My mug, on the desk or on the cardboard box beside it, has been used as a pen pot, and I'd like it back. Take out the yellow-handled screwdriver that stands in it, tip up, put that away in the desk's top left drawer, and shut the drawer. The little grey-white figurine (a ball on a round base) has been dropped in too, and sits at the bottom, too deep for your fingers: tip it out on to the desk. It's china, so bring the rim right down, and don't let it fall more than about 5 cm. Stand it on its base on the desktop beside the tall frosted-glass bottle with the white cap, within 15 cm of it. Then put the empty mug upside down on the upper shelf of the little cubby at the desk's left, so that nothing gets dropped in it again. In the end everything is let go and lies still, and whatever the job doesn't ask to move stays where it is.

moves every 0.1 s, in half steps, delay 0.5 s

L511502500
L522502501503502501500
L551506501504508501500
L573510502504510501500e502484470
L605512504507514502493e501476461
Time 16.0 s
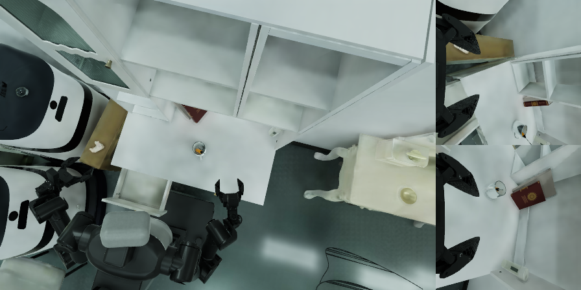C581 R514831256495558581600502505093e476820143 L323829277547558567581501442092e331811161

L625518501508518504493
L640518502509518501490
L645516502511518500493e493482479
L647514502511520500492e472478486
L647520497509522501495
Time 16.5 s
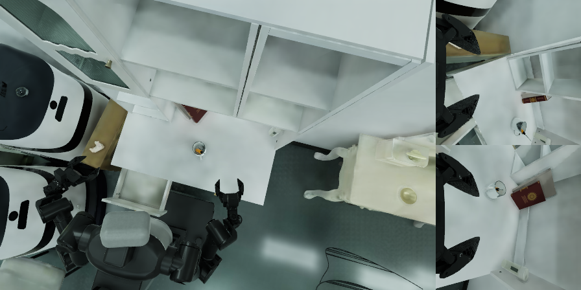C581 R514831256495558581600502505093e476820143 L334830279549555567579505439092e332810158

L648518499508522499492
L651516500508520499494e461508539
L649514501511520500492e455512554
L649518495510522503495
L645518498509520501493
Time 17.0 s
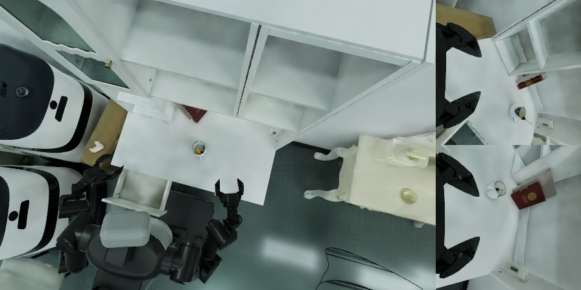C581 R514831256495558581600502505093e476820143 L367834281556551565569514429080e331806154

L646514500509520501495
L645516502509520501492
L647514502511520500494
L644516500511520502492e540536585
L646516500510520503494e547532587
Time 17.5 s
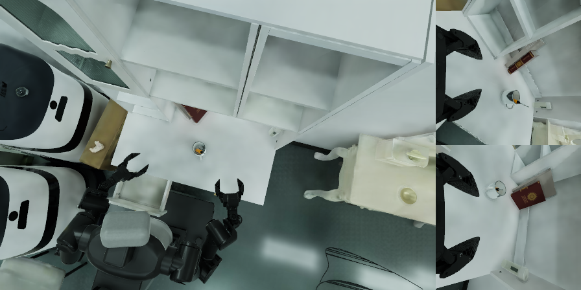C581 R514831256495558581600502505093e476820143 L402838282565547560557523421070e326810165

L640516502510520503493
L637514503509518501495
L615512502509514501494
L596510502507512502500
L564508501505508502500e522500552
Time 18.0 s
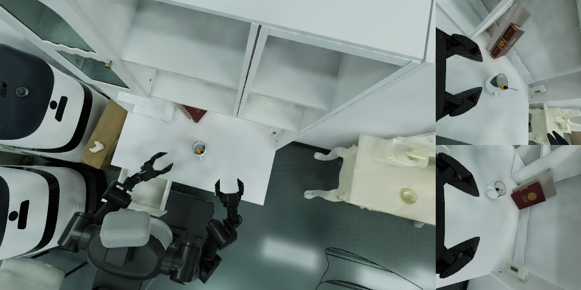C581 R514831256495558581600502505093e476820143 L437842283573543554543532416060e335820183

L540502501504506501500e505498545
L517504500
L506504498
hold
hold
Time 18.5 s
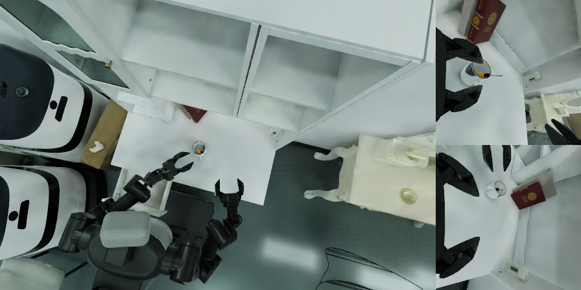C581 R514831256495558581600502505093e476820143 L465845284578540547532539414052e348825199

hold
L508504504
L514508510
L527514518497500499489
L538518523497498499489e525496540
L541520526500498500484e525494546
L541520526501502502489
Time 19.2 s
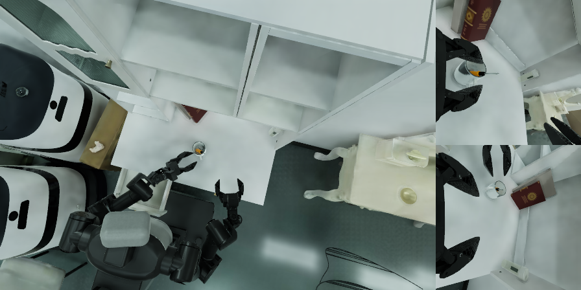C581 R514831256495558581600502505093e476820143 L468846285579540546530540414052e349824204

L532516519500502500490
L522508514500500500494
L513506506500500500466e499494528
L508502504500500500468e492492530
L501504502501500502479
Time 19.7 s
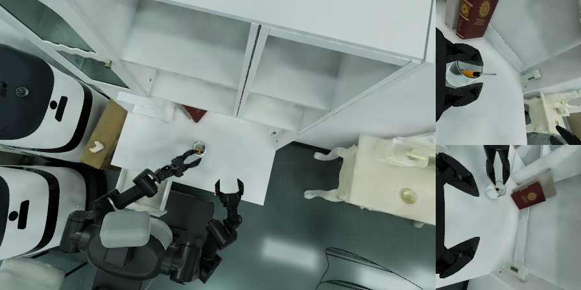C581 R514831256495558581600502505093e476820143 L476850290579540547531539413038e354824211

hold
hold
hold
L501494497
L503486497
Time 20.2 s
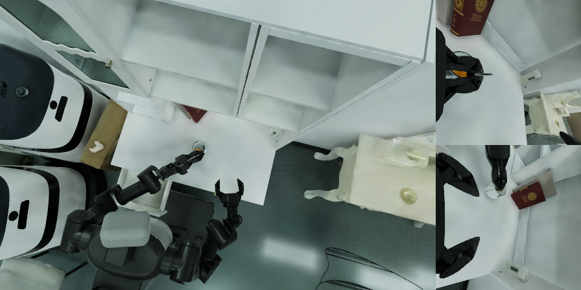C581 R514831256495558581600502505093e476820143 L480852292579540546531539413005e356822216

L509466495
L514444493e500492525
L518426492e505490532
L518420492
L518418492
L522416490
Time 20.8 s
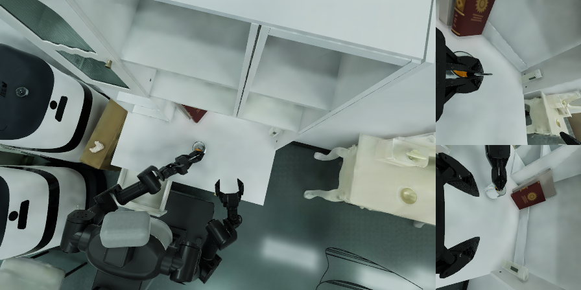C581 R514831256495558581600502505093e476820143 L480851292578541546531539413005e357822217

L518422492
L518430490e518486534
L513448493e509486533
L508462499
L503484501
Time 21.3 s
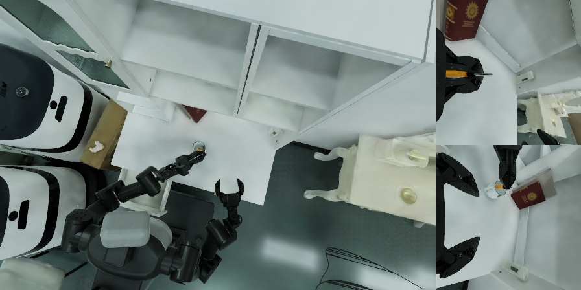C581 R514831256495558581600502505093e476820143 L483835290578542546531539413005e359820223

L504490499
L503494497
L502494499
L502494499
L502494499
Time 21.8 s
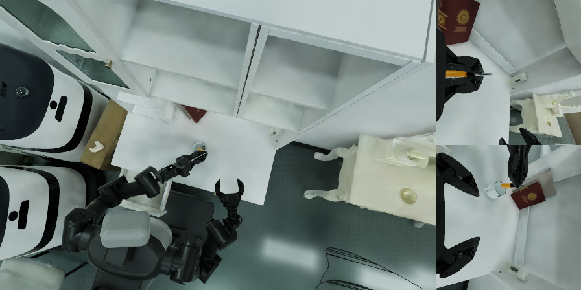C581 R514831256495558581600502505093e476820143 L486824288579541546531539413005e363818228

L502494499
L500496500
hold
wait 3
L490502501497498499496
L479504501496494495496
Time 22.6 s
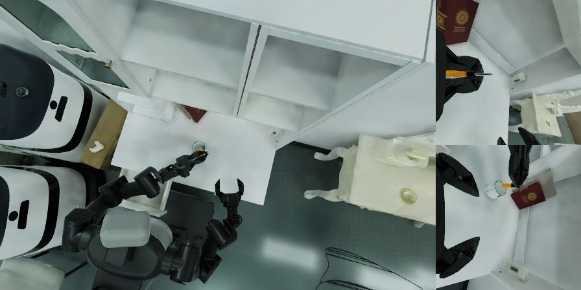C581 R514831256495558581600502505093e476820143 L486823288579540546531539413005e363818228

L453512504490488491496
L433518502485484488496e452520453
L403524506481476483496e436522427
L384526507478470478496
L370536503474464479496
L367538502472462480496
L366538498470460481496
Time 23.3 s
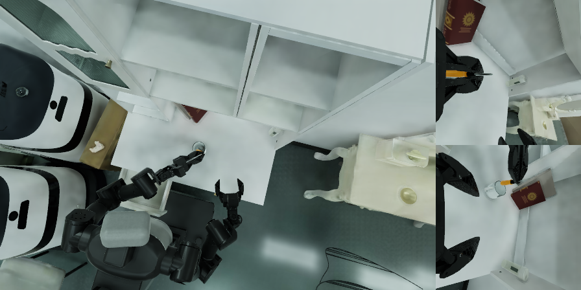C581 R514831256495558581600502505093e476820143 L480824288578539549537533413005e359820222

L363538497469458483496e475490386
L367538489468456486496e488484392
L364540488466454488496
L370542480464454487496
L369544476462450488496
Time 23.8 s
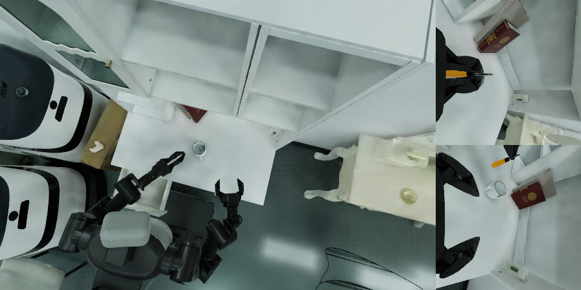C581 R514831256495558581600502505093e476820143 L451830289570536562564506424005e347824196

L372546468459448491496e511480445
L373548464457450492496e478484474
L367552459454450495496
L363558453453448498496
L373560447451448498496e478488485
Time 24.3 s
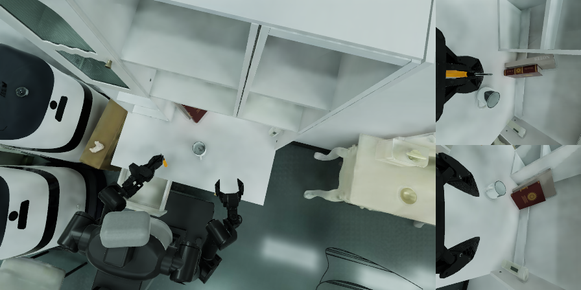C581 R514831256495558581600502505093e476820143 L418840285548550572587478457005e347820170

L382560440451450498496e478490491
L390560434451454500496
L395560431449454501496
L401558429449452499496e472494499
L405556427451452498496e369460506
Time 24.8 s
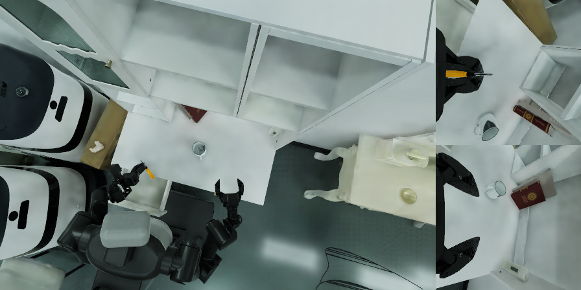C581 R514831256495558581600502505093e476820143 L388852274522575563593464511005e347816162

L411562427453458499496
L417570419450464503496e323420540
L447588440462478501496e394450541
L474602462478492497496
L498618475485496493496
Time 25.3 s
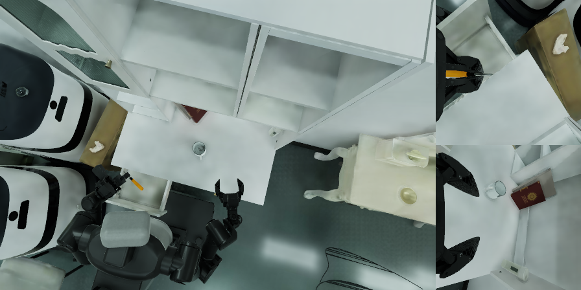C581 R514831256495558581600502505093e476820143 L361866257504596529575478563005e341814162

L508622487489498493496
L513624489491500493496e501520546
L513624489490500491496e503522550
L507618489492502494496
L509608490492502494496
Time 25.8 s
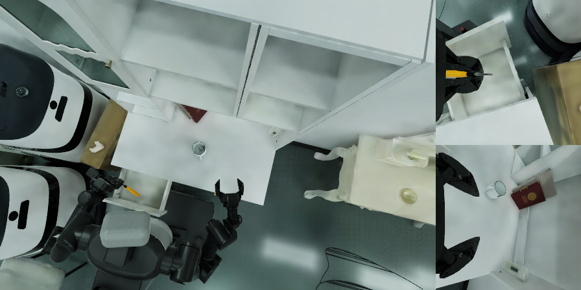C581 R514831256495558581600502505093e476820143 L348887244503600500557498582005e313804169

L509584490494500496496
L504564492
L504542492
L502526493
L502514495497502499519
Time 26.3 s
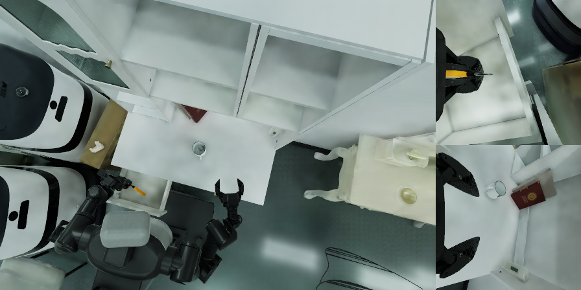C581 R514831256495558581600502505093e476820143 L351917243510599494556499583005e316810178

L502508495497502499519
L501504497500500500516
L501502496500500500507
L501502496
L502502495
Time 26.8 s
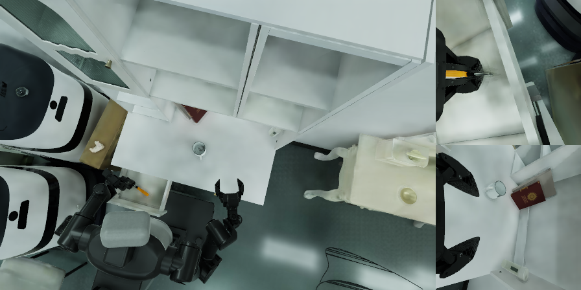C581 R514831256495558581600502505093e476820143 L351929243512599493556500583006e320814184

hold
hold
hold
hold
hold
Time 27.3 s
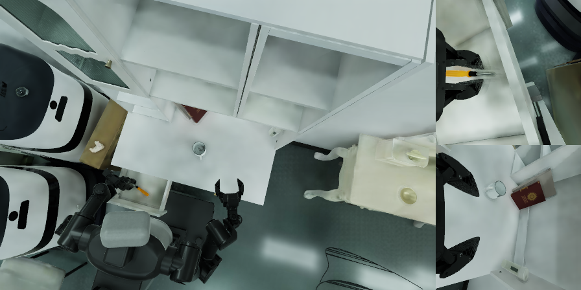C581 R514831256495558581600502505093e476820143 L352930242512599492556500583023e320813184

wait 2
L498490501501502502500
L497480499501504504500
L496456499507508508500
L490436497510512511500
Re516494486 L490412491513520512500
Re518492485 L487396486513526514500
R502502495 L483388470512540511493
R500500500 L479386459510550505493
L470386449508558506488e422396476
L469388447506560504491e428386483
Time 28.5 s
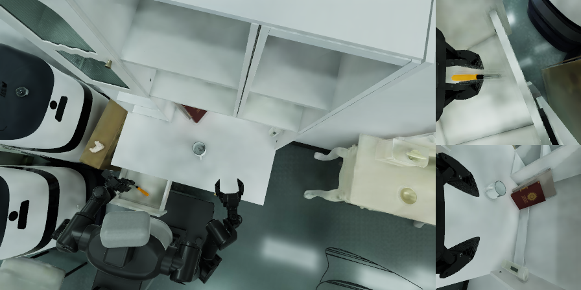C581 R514831256495558581600503505093e477820143 L351920240505600496563500578023e316809178

Re516492486 L470406438508558504492
Re518492485 L468422433510558505500
R503502497 L468456407508558504500
L468484397510556503500
L474520407507544502495
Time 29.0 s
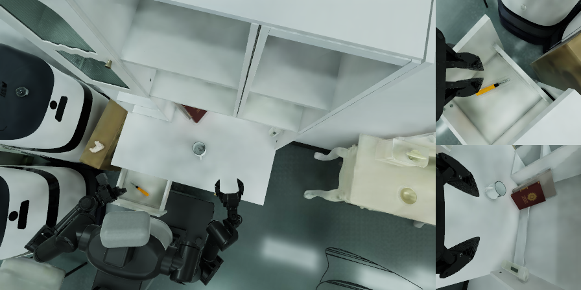C581 R514831256495558581600503505093e478819141 L346892230499600504589499546013e300789169

L483546427504536501495
Re516492486 L492572460504526501500
Re516492486 L500586477502520499500
R496504501 L508562510504514499500
R486508507503498501500 L510534528506508498500e506540506
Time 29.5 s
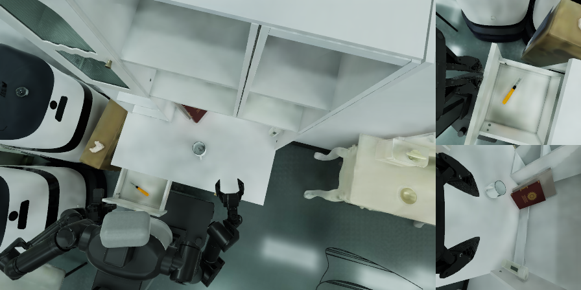C581 R514831256495558581600502505093e480819140 L339881212501599515600500496003e292763161

R467518520507492502500 L514514546508504497500e509532501
R456530526509492501500 L513504550508500497500
R441542531511490502500e487486464 L517500568511500496500
R432548536512486504500e499482462 L519498580516500497500
R429556533510486505500 L524496600521500495500
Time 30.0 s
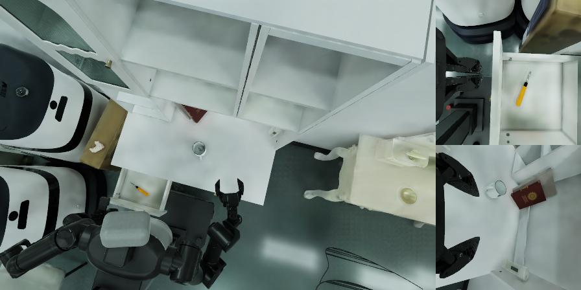C581 R513831256495558581600502505093e481818138 L338896206504598518597500476000e293766162

R428552538513488506500 L523496602521500495500
R428550538513488506500e519492489 L522496600521500495500e515544507
R431550539512488504500e537492496 L524496598522500497500e518546504
R434552536512486504500 L524494598521498495500
R435550539513488506500 L524494598520498495500
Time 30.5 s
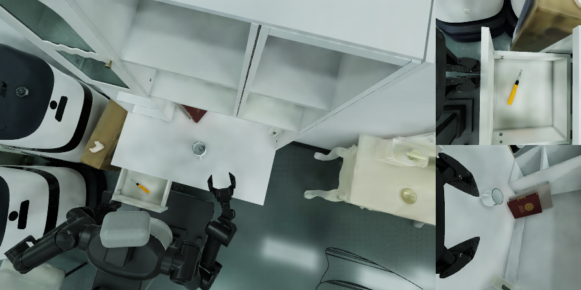C581 R501839265487549586599500515093e478816133 L342898219507596526597500475000e294774164

R452546544508494506500e530510532 L524494598520498495500
R461544547506498504500e538510537 L524494600521500495500
R478540546 L523494591520500495500
R486540545 L520494582518500496500e524542513
R498524537 L516494564511500496500e522534509
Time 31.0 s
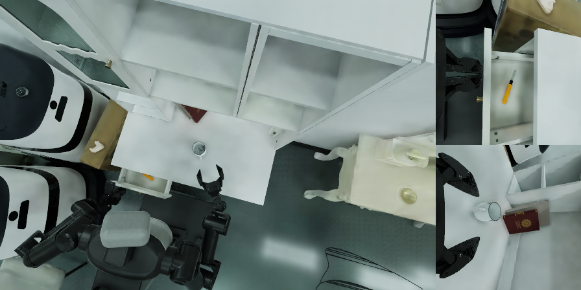C581 R483851275474537589596499529093e479816134 L348898241511590541597500475000e297784167

R502512525e531500521 L513494550508498497500
R509504514e539494508 L508494540
R512502504 L507494532
R511498502 L505496526
R513496502 L504496524
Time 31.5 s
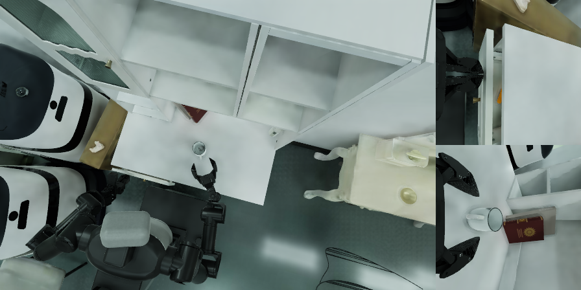C581 R473862285470534589595498533093e483819143 L353898261514583554597500474000e301793172

R513496502 L501496516
R513496502e517496500 L501496510
R509498501e515496501 L500496506
L500496506
L500496506
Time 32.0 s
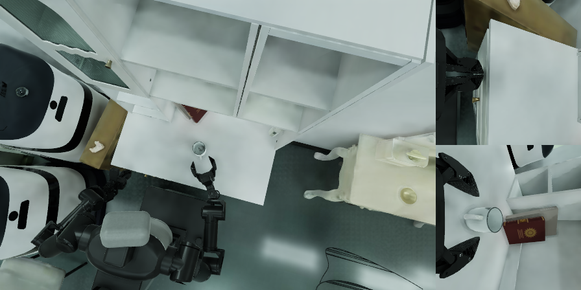C581 R472863287470534589594498533093e487819145 L355898268514582555597500475000e304797174

L500496506
L500496506
L500496506
L500496506
L500496506
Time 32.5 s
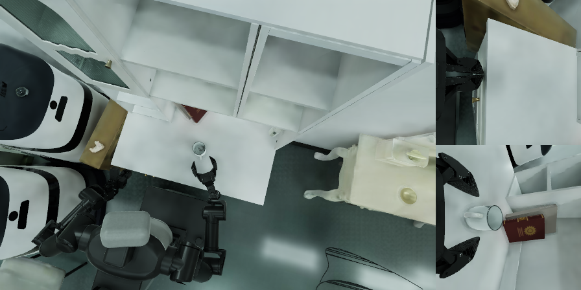C581 R474863287471534590595499531093e489818145 L355898269514582555597500475000e304798175

L499496504
L499496504
L500496506
R498504507 L500490500
R497510516 L498484494
R492520530 L494466483
R489528540 L491456469
R485528543e506510549 L494446458502504499514
R485528543e509506550 L499438454504508499508
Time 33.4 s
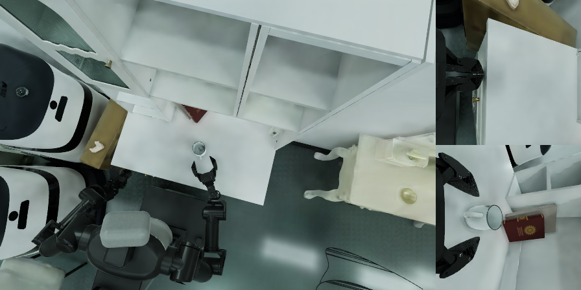C581 R474863288471534590595499531093e489819146 L355897269514582555597500475000e304797175

R485528541 L510432469509514497521
R485530541 L521432482514520493516e482444468
R488520532 L526436489516524492530e488448470
R492514520 L524438490517522494522
R495506510500498500474e518496515 L520450491513518495526
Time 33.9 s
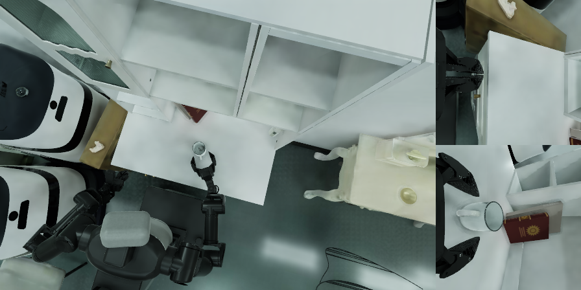C581 R472869296472533590595499530093e488821154 L354885265516580558597500474004e300790170

R498504505500498500474e522494509 L518460490509516497517
R499502503500498500479 L509476490506510498514
R498502501500500500487 L506488492504506499508
R497502499500500500486 L501502491
R497502499500500500486 L499508490
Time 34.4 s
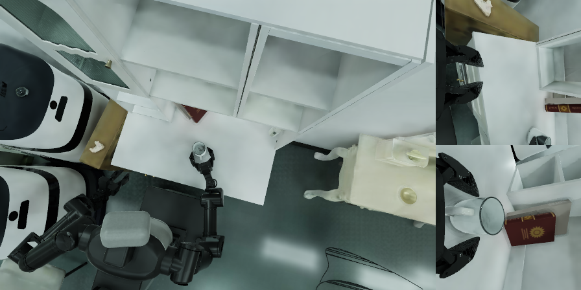C581 R469874303471533590595500531091e488822163 L361866264532568566590499457038e296777163

L496510489
L496510489
L497510491
L497508492
L498504494
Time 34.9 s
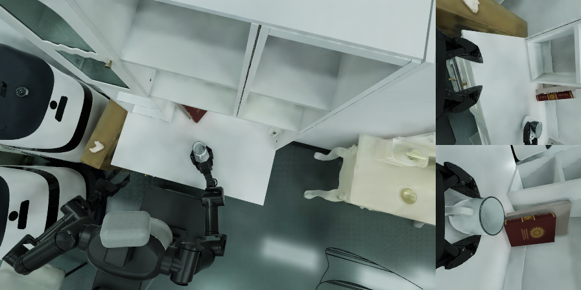C581 R469874304471533590595499531081e490822164 L363860265538562568587501451055e294772162

L501504496
hold
hold
hold
hold
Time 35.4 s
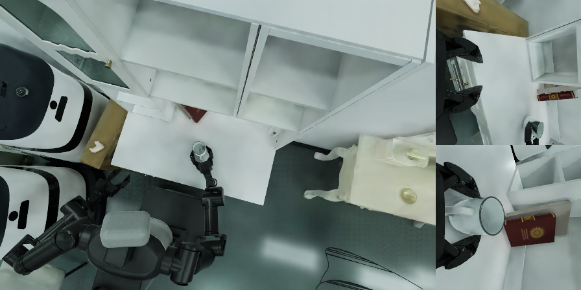C581 R469874304471533590595499531081e490822164 L363861264538563568587500451055e294772162

R500492500
R500484500
R504462501501498497490
R510442503502498495490
R529442505507486477490
R544458499508474461490
R559474499508468451490
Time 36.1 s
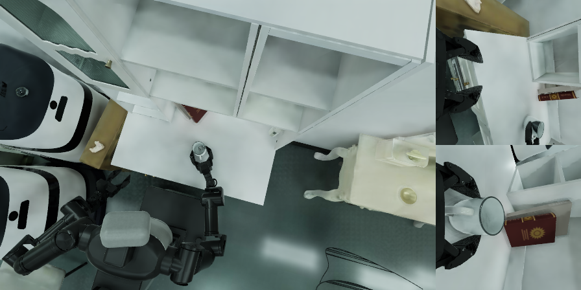C581 R469874304471534589595500531081e491821164 L363861263538563567587500451055e294772162

R558474501509464448490
R558478501507464449490
R559482500507464449490
R559480500507464449490
R561482500507466449490
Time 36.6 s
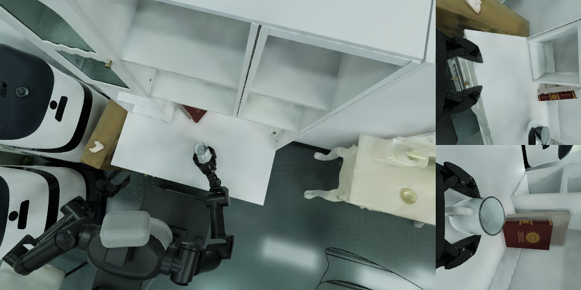C581 R475868301466540585588481543081e500817162 L363861263538563567587500451055e294772162

R558480501508468451490
R555482500507468453490
R547482502505472460490
R540484505506478468490
R523484507505486479490
